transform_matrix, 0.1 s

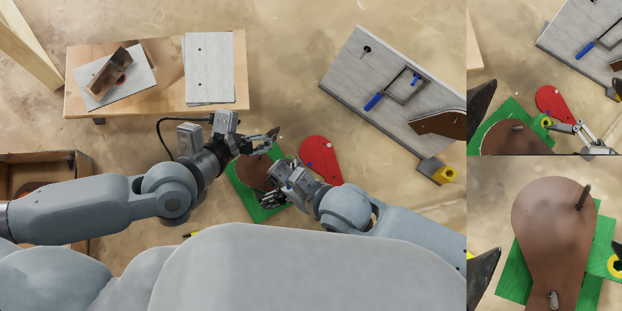R 266 -29 149, 30 46 -84, 83 -55 0, 100. L 356 10 306, 62 -50 -60, -20 -84 50, 101. Camera 103 41 1190, 20 2 -98, 11 -99 0
right matrix: 0.466 0.832 0.301 0.266 0.695 -0.555 0.457 -0.029 0.547 -0.003 -0.837 0.149; gripper: 0.100
left matrix: 0.755 -0.203 0.623 0.356 0.187 -0.844 -0.502 0.010 0.628 0.495 -0.600 0.306; gripper: 0.101

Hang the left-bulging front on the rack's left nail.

right matrix: 0.461 0.834 0.304 0.272 0.698 -0.552 0.455 -0.022 0.547 0.002 -0.837 0.136; gripper: 0.101
left matrix: 0.755 -0.204 0.623 0.356 0.187 -0.844 -0.502 0.010 0.628 0.496 -0.600 0.306
